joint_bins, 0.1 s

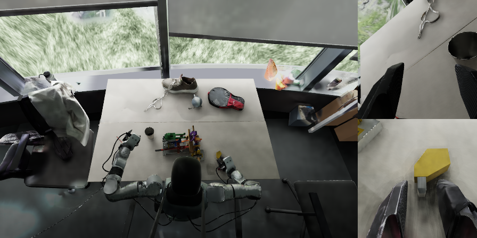R joints -28 -83 91 4 71 -47 7, 229 -227 10, 73 47 -50, 54 -84 0, 30. L joints -140 128 -150 -13 -51 -2 -10, 304 299 155, 89 -15 -42, -36 -80 -47, 53. Camera -92 37 1154, 46 1 -89, 7 -100 2

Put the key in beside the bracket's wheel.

128 128 128 128 128 129 129 82 128 128 128 128 128 128 128 168
